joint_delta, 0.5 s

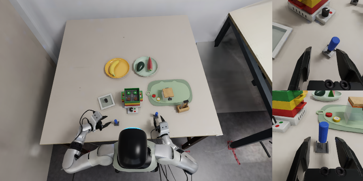R joints 18 -54 41 -20 31 -26 -25, 246 -145 56, 96 25 -14, 25 -97 1, 41. L joints 33 72 15 -23 -50 11 -43, 222 176 89, 51 -70 -50, -80 -60 1, 41. Camera -99 -18 1095, 47 1 -88, 1 -100 -1

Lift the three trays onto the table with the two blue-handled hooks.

R393259464556733522887501 L509490475463530479497501
